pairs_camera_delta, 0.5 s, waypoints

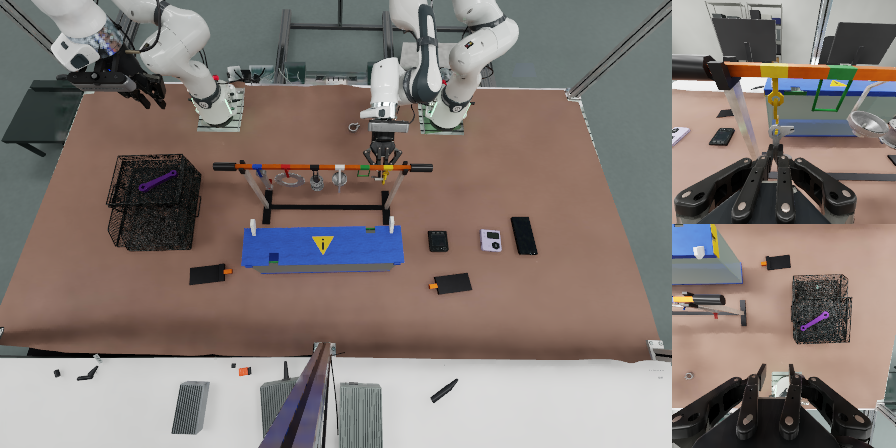R -503 -333 751, 0 31 95, -100 -2 0, 40. L 156 -167 932, 0 96 27, -100 0 -1, 11. Camera 1050, 0 -31 -95

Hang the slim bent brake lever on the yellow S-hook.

R: position x=+0 y=+0 z=+0 grip=+1 | L: position x=+0 y=+3 z=+0 rotation rx=-0.1 ry=-0.2 rz=-0.1 grip=-10
